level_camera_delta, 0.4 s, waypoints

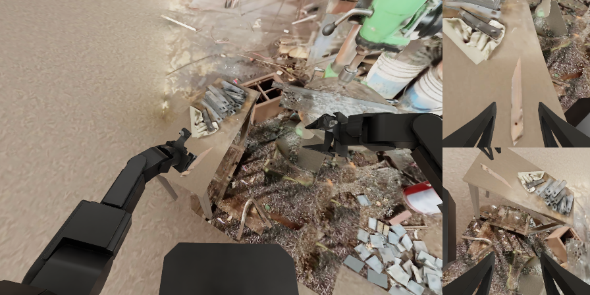R 243 468 307, -60 70 38, 18 -34 92, 54. L -124 640 349, 42 74 52, 77 1 -63, 49. Base. Camera 749, -1 86 51, 100 1 0

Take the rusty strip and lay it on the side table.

R500500500500500500501 L498502497499500500501 B500500500
